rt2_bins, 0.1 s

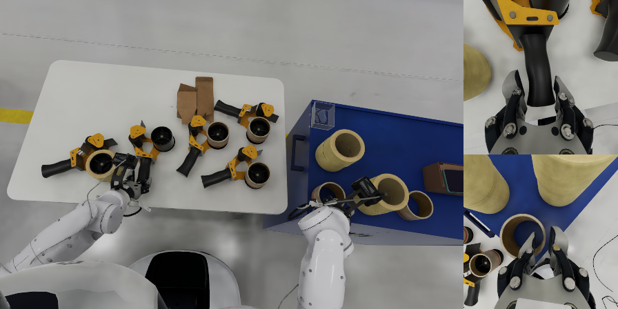R 252 -587 204, 34 -56 -75, -86 -51 0, 24. L 384 32 39, 61 -23 -76, -23 -97 12, 54. Camera 154 -205 934, 34 -8 -94, -3 -100 8

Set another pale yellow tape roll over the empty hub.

0 128 127 130 127 128 128 200 128 128 128 128 128 128 227
